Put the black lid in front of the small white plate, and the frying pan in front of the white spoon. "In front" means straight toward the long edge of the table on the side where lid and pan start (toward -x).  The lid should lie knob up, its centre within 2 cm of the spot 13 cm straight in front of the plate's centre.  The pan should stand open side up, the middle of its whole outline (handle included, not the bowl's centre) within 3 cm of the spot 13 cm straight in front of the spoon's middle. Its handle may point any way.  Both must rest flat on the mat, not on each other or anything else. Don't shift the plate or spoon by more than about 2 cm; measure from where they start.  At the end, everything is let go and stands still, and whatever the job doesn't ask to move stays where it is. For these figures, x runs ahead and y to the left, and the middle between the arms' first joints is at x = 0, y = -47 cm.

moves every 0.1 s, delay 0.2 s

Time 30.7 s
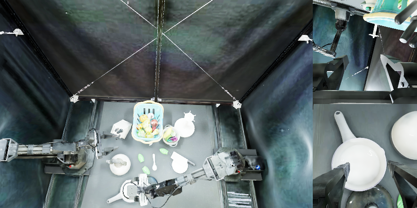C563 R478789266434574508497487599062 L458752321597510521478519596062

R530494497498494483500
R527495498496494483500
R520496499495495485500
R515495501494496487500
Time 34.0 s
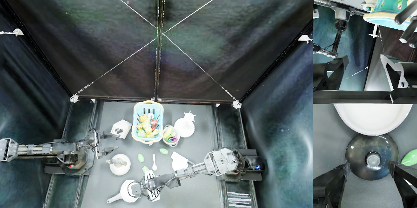C563 R501797266476597493474500597062 L458752321597510521478519596062

R499495505
R499496503
R499495502
R499495502
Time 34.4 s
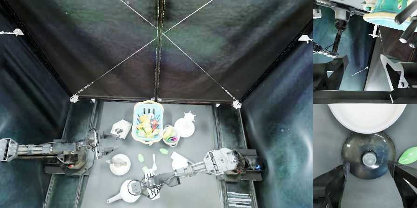C563 R501798268477597494476500597062 L458752321597510521478519596062

R499494501
R499494501
R499493500
R499493500
R499493500
R499494500
R499493500
R499494500
R499494500
R499495500
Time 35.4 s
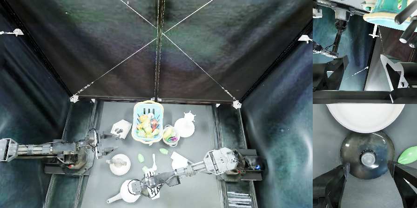C563 R501798269477597494476500597062 L458752321597510521478519596062

R499498500
hold
hold
hold
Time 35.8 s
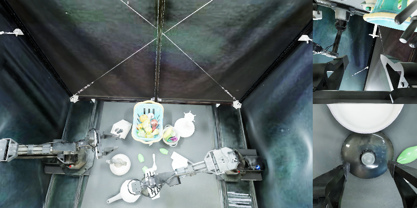C563 R501797269476597493476500597062 L458752321597510521478519596062

R500503500500501500491
R499506500500501500491
R499507500500501500494
R500510500
R500512501
R501514500
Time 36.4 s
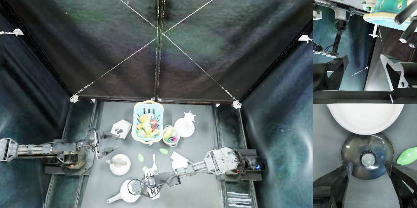C563 R501797269475597493476500597053 L458752321597510521478519596062

R502516501
R502519501
R502518501
R503518501
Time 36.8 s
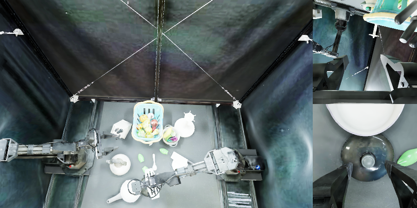C563 R500798269474596493476500597053 L458752321597510521478519596062

R502519501
R503519501
R503519501
R503519501
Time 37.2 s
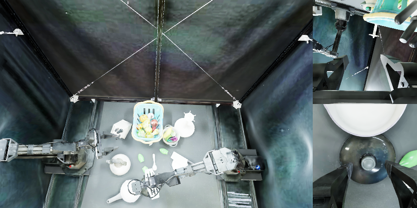C563 R500800269474596493476500597053 L458752321597510521478519596062

R502519501
R503519501
R503520501
R503519501
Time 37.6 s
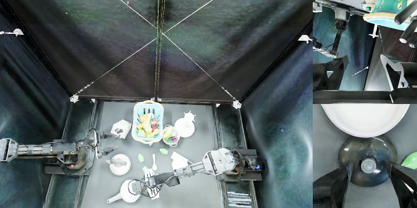C563 R500803269474596493476500597053 L458752321597510521478519596062

R503519501
R503519501
R500500500500500500500
R500500500
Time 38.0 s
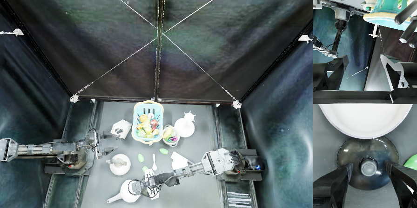C563 R500804269473596493476500597053 L458752321597510521478519596062

R501502500
hold
hold
R500502500500500500460 L500500495503502501500
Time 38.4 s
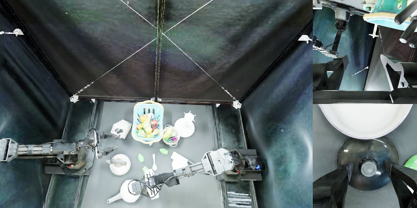C563 R500804269473596493476501597053 L458752321597510521478519596062

R500502500500500500460 L500501491506505502500
R500502501500500500462 L501502482510509504500
R501503500500500500475 L501503478514512506500
R501503500500500500475 L501502474515514506500
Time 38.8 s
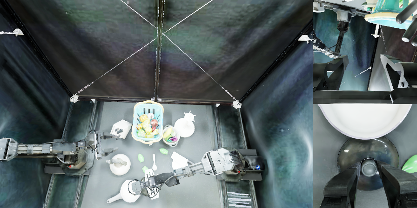C563 R500804269473596493476501597026 L458752319598511518481514597062

R501502500500500500475 L502500475516514506500
R501503500 L502499475516514506500
R500502499 L502498475516514505500
R508490502500499499490 L502499476516514505500
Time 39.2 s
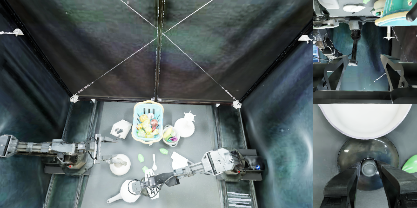C563 R500804269473596493476501597026 L458754311598517504497494600062

R516479503501497499490 L502498476516514505500
R526473503500497499490 L502498480514512504500
R532475502500497500490 L502499483511510504500
R536478501500497500490 L502499485510509504500
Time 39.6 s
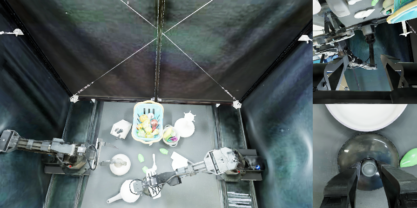C563 R503800269474596493474500597026 L458755302597524491515474595062

R525486499 L502499489507506503500
R528494495500497499490 L502498489506507502500
R536501492500496499490 L502499488508508502500
R542502490500495499490 L502499486509509503500
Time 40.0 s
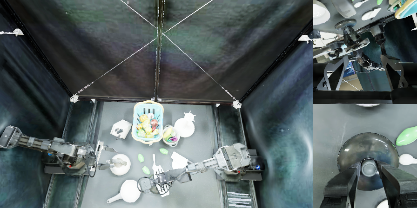C563 R513793271474596492473500596026 L458756297594529484526464590062

R532502491500496499490 L502499490506507502500
R532503493500497499490 L502499490506507502500
R537504493 L502498488507508503500
R543505492500497499490 L502499486507509504500
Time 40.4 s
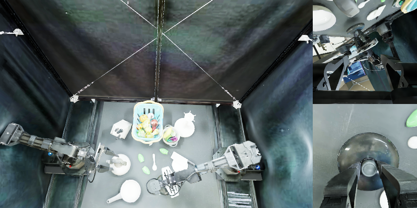C563 R525792270474596491469501595026 L457756293592533479535455582062

R532505492501497499490 L502499489504507503500
R531509493501497499490 L502499490504506502500
R536513494501497498490 L502499489506507503500
R542516493500496498490 L502500486508509503500
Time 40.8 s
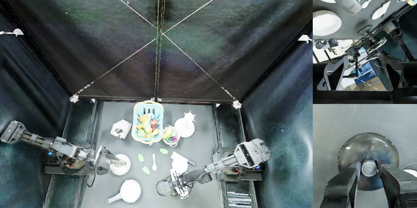C563 R537792268474596491467500594026 L457757289589539474544448573062

R529512494500497499490 L501499489505506502500
R518518496501497498490 L502499486506508503500
R510524497501497498490 L502500483510511504500
R507528497501498498490 L502501479513514505500
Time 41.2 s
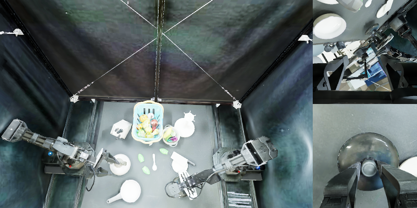C563 R547794267475596490464501593026 L457757285585544470552443563062

R506530498501498497490 L501502478513515504500
R506527498501498497490 L501502478513515504500
R506525498502499497490 L502502479513515505500
R506521499502499497490 L502503479514515505500
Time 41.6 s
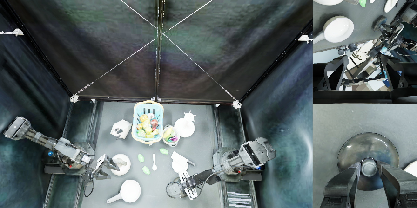C563 R548800267474596489463501593026 L457759279577553464564436542062

R506518498501499497490 L502504480513515504500
R506513499501499497525 L501505479513515504500
R506510499501499497525 L501506480513514505500
R506506499502499496520 L501507480513515505500
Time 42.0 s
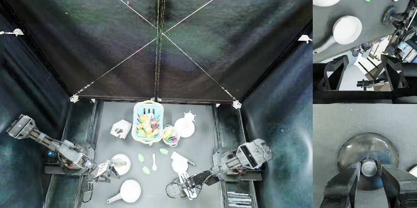C563 R548803267473596489463500593027 L457761272566564461574434516062

R507504499502499496500 L501507481513516504500
R504491499501499497500 L501508482513515504500
R502479497 L501508482513515505500
R506470499 L501508484512514504500
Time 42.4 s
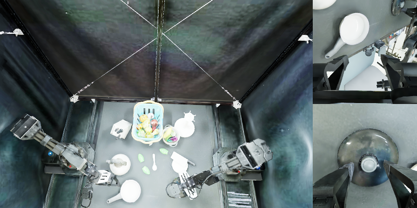C563 R549803267476597490463500593049 L457765266554575462577438489062

R511466502 L500509487510513504500
R513471502 L500506489508510503500
R520478505 L501506489508509504500
R528483508 L501507489508510504500
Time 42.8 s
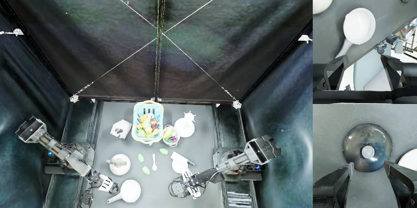C563 R552792268476597490463501593049 L457770261544583466576446465062

R531490510 L501507491507510504500
R534494512 L500508492508510504500
R536495513501499498500 L500508492508510504500
R534496512 L500507491507509504500
